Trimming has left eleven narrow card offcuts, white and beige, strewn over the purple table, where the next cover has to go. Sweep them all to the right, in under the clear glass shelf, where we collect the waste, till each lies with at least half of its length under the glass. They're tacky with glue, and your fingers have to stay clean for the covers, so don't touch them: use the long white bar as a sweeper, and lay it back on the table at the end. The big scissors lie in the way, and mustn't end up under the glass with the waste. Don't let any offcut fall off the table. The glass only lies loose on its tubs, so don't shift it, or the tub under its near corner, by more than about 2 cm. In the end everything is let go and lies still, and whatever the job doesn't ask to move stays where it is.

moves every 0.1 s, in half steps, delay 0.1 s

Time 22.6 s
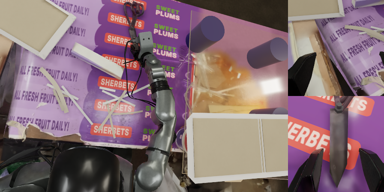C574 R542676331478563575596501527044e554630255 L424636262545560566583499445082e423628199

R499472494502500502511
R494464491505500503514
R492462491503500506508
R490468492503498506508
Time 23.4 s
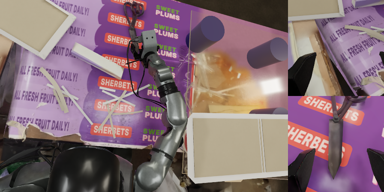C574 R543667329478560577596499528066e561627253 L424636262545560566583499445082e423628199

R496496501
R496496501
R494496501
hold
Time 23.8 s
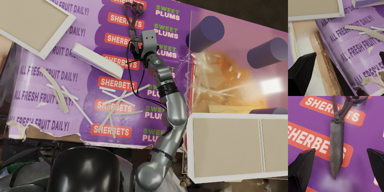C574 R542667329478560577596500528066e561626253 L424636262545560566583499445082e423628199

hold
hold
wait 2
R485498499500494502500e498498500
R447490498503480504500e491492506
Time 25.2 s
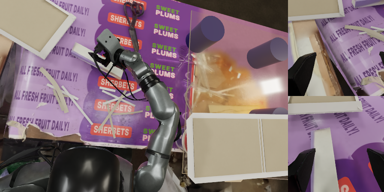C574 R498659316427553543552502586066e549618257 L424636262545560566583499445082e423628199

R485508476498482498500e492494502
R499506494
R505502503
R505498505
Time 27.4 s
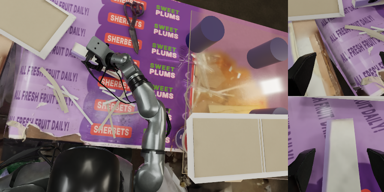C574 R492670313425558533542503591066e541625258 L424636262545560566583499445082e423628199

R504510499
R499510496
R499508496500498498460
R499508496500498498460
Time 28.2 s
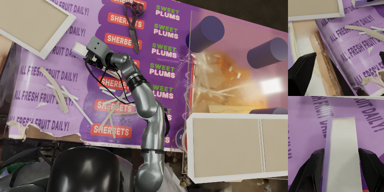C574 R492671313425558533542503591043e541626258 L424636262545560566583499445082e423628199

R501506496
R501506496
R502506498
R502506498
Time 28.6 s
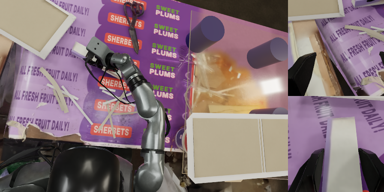C574 R492671313425557533542502591043e541626258 L424636262545560566583499445082e423628199

R502506498
R502506498
R502506498
R502506498
R499496496
R497488494498500500490
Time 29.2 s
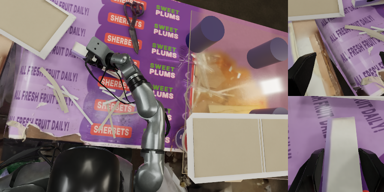C574 R492671313425558533542502591043e541626258 L424636262545560566583499445082e423628199

R492466491498500502490
R488442490501500506490
R474426483504502509490
R461418477507504513490
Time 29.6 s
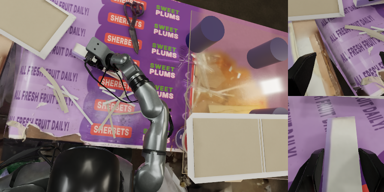C574 R492668312427560533543502590043e543622258 L424636262545560566583499445082e423628199

R450436463505506513490
R444454456502510512490
R439466449502514510490e514500497
R436470445504514509490e506510501
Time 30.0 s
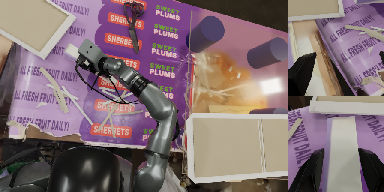C574 R486661306428558538548502588043e547617258 L424636262545560566583499445082e423628199

R434466446506514509490
R434468446507516507490
R431472440504518509490
R429474439502518510490e464532505
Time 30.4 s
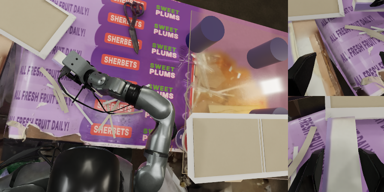C574 R477660296432557547556499583043e545619258 L424636262545560566583499445082e423628199

R424472444502520512490e449540502
R418472447500522512490
R414468458500524510490
R412474466496528511490
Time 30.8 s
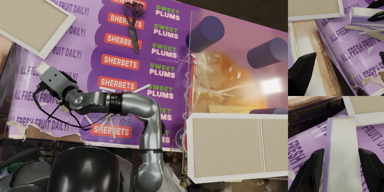C574 R463660285437556554564500577043e535625258 L424636262545560566583499445082e423628199

R418482477496528511490e404526470
R426494484494528511490e413530462
R449510498495522507490
R469522510497518505490
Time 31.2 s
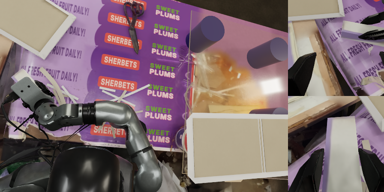C574 R448660277442556559574504568043e519629253 L424636262545560566583499445082e423628199

R483530509496510503490
R491538506496506503490
R497532507e495534485
R497522505499502504490e497532486
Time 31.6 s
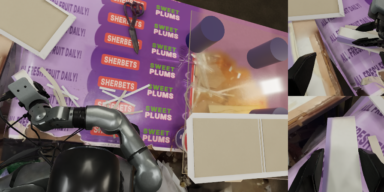C574 R446667279448559562578504562043e513632249 L424636262545560566583499445082e423628199

R494504503
R493494504
R492494500
R493494497
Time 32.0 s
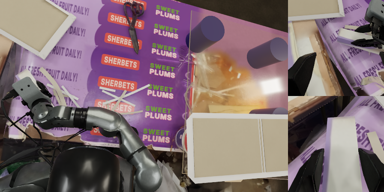C574 R447670280449559563579504561043e513636248 L424636262545560566583499445082e423628199

R491492496
R491492496
R491492496
R491490496
R493492497
R495492497
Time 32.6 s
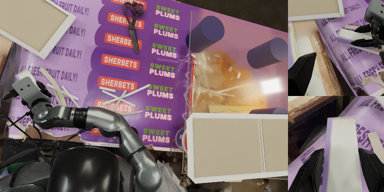C574 R447670280448558563579505561043e513636248 L424636262545560566583499445082e423628199

R497496496
R498498498
hold
hold
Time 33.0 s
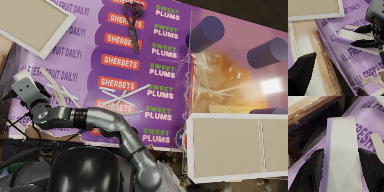C574 R446669280447558562579506561043e513636248 L424636262545560566583499445082e423628199

hold
R502504502
R500510502
R500510500
R502508502
R502506500
R502504500
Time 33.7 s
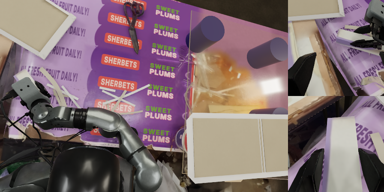C574 R446670280447557562579506561043e513636247 L424636262545560566583499445082e423628199

R502504500
R502504498
R502504498
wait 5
R504500499
R506500499500504498490
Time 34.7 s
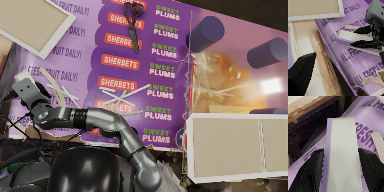C574 R446670279447557562579506561043e513637247 L424636262545560566583499445082e423628199

R518500497498510498490
R533500500498520500490
R549500492498528502490
R566500495500536500490
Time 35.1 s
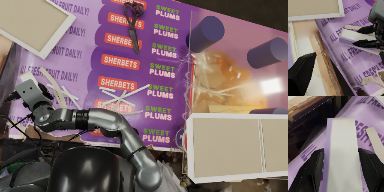C574 R449670279451558566583506556043e515639248 L424636262545560566583499445082e423628199

R579500497500534498490e539542501
R581502498500530498490e545540501
R586500503500526498490
R589500505502522498490
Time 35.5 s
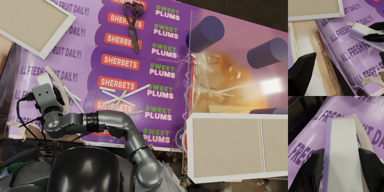C574 R461671278464558573592508539043e522645248 L424636262545560566583499445082e423628199

R588502501500518498490
R583502498500514500490
R584502500500512500490
R583502498500510500490
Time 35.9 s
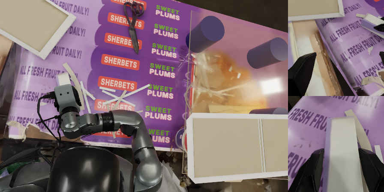C574 R477671279472557577595507529043e533649249 L424636262545560566583499445082e423628199

R585502498500508498490
R583502498498508498490
R584502500498506498490
R582502502
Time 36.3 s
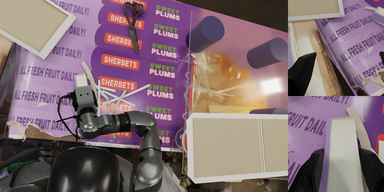C574 R491671279477557579597507524043e546651248 L424636262545560566583499445082e423628199

R580502501
R575502499498502498490
R557502499
R541504500
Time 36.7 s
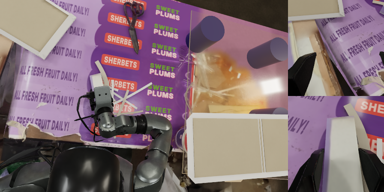C574 R505671280478557579597506522043e558649245 L424636262545560566583499445082e423628199

R512500498
R496496499
R492496500
R496496501
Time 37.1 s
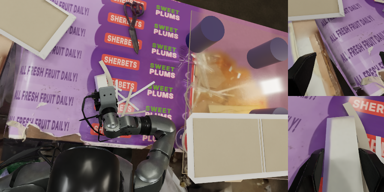C574 R507671280479558579597506521043e561649243 L424636262545560566583499445082e423628199

hold
R501498504
R500498502
R500498502
R501498504
R500498502
hold
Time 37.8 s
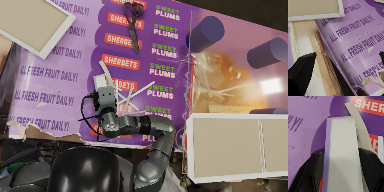C574 R507671280479558578597506522043e560648244 L424636262545560566583499445082e423628199

Re503476516
Re504450530
Re499432539
R500510492e493430536
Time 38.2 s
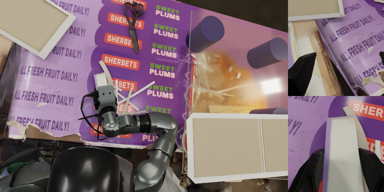C574 R507670280480557579598505522043e560643247 L424636262545560566583499445082e423628199

R503508495e485426536
R508504500e476420535
R511502504500506500490e466416533
R514500507502508498490e457416531
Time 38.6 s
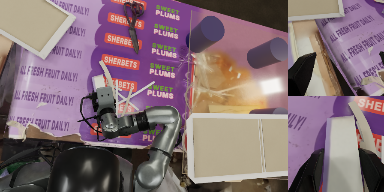C574 R506671279478559578597506523043e558633253 L424636262545560566583499445082e423628199

R514500507502506498490
R516500507
R514498509
R510496508503502495490
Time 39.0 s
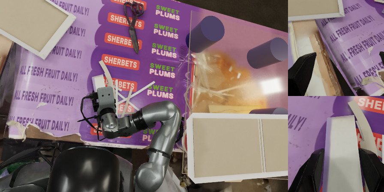C574 R506671279477559578597508522043e555626256 L424636262545560566583499445082e423628199

R510496508503502495490
R510496508503502495490
R510496508503504495490
R507496507503504495490
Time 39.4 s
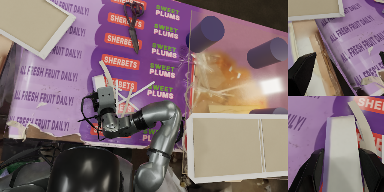C574 R506671279477559578597508522043e554625256 L424636262545560566583499445082e423628199

R505496505
R501496504
R499496504
R499496504
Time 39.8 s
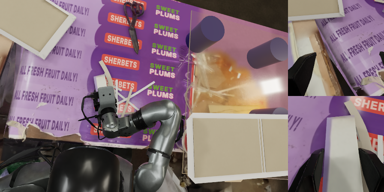C574 R507671279480559578598506521043e554624256 L424636262545560566583499445082e423628199

R498498502
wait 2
R498500500
R504502501
R509500502
R525500503
R540502504
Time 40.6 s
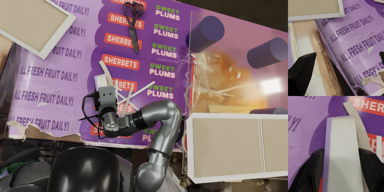C574 R508671280480559578598506521043e555623256 L424636262545560566583499445082e423628199

R558502505e565494469
R566502503e575490457
R578502505500498500490
R574504504
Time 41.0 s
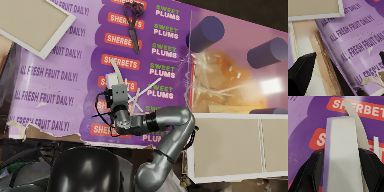C574 R520671282482558579598506518043e565621250 L424636262545560566583499445082e423628199

R574504502498500502490
R574506504498502500490
R576506503498508500490
R576506505498514500490
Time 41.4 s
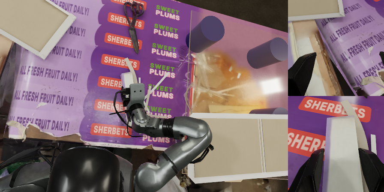C574 R534671284484558580599506516043e575617241 L424636262545560566583499445082e423628199

R583506506498522500490
R585506506498524500490
R585506506498524500490
R583508506498524500490
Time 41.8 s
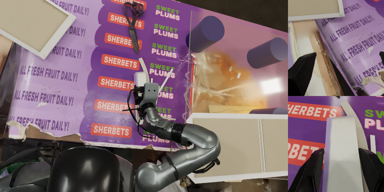C574 R547671285493558581600506504043e580614233 L424636262545560566583499445082e423628199

R562506504498518500490
R547506501498514500490
R528506499496508501490
R516506497
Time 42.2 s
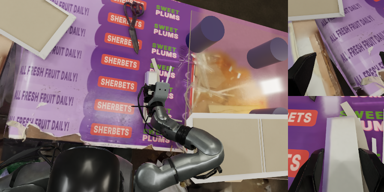C574 R557671287500558582600507495043e581613230 L424636262545560566583499445082e423628199

R507506496
R507506496
R507506496
R507506496
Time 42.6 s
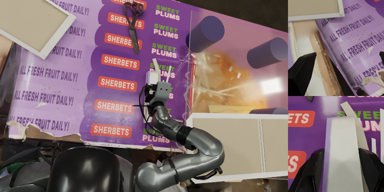C574 R557671287500558582600507495043e581613229 L424636262545560566583499445082e423628199

R505506495
R505506495
R505504495
R503504495498502492490
R501502496497500486490
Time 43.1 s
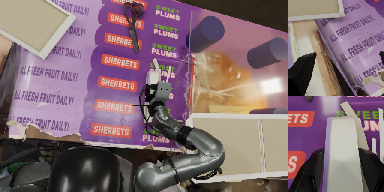C574 R558671287501558581600507494043e581612229 L424636262545560566583499445082e423628199

R493492497497496472490
R489484498496492460490
R485484499496490448490
R480484500497486445490
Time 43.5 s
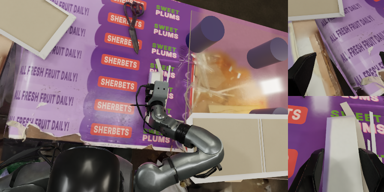C574 R559670286513559579599488493043e580612232 L424636262545560566583499445082e423628199

R478486502499486443490
R480488502501486443490
R480494504503486444490
R483498505504488446490
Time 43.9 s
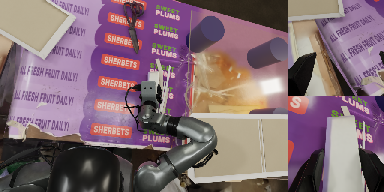C574 R557669286527554579589455500043e574612241 L424636262545560566583499445082e423628199

R489502506504490456490
R497504505501492465490
R517504505502498477490
R535504503501502484490
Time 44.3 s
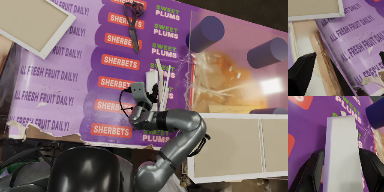C574 R556669286536545582575434503043e569615247 L424636262545560566583499445082e423628199

R552504504500504488490e522502479
R560506505498506488490
R562504506498504490490
R560504506498504492490
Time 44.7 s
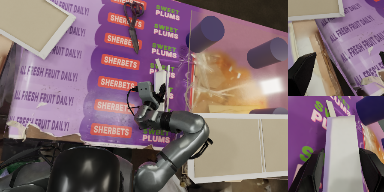C574 R565669287544541580569427500043e572615245 L424636262545560566583499445082e423628199

R564506504498504492490
R562506504498502492490
R564506504498502492490
R566506503497502494490
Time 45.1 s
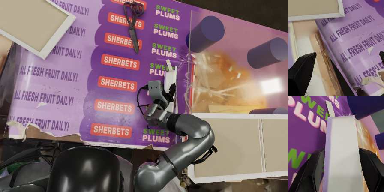C574 R576669288549539578565424497043e575614241 L424636262545560566583499445082e423628199

R560506506497502494490
R560506505497502494490
R544506504
R533506502497500496490
